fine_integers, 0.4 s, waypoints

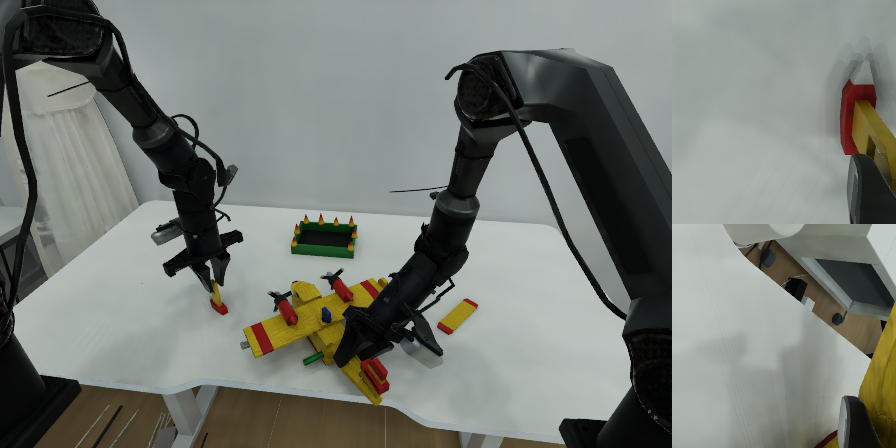R 180 -40 43, -40 58 -71, -41 58 71, 30. L 304 229 70, -1 0 -100, 81 -58 0, 18. Camera -175 -57 511, 85 9 -52, 11 -99 0
17963,-3976,4267,8188,-25833,-10724,2994,30382,22867,7038,-27933,-14344,84,1844

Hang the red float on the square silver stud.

17970,-3960,4259,8215,-25841,-10728,0,30401,22881,7037,-27933,-14354,75,0
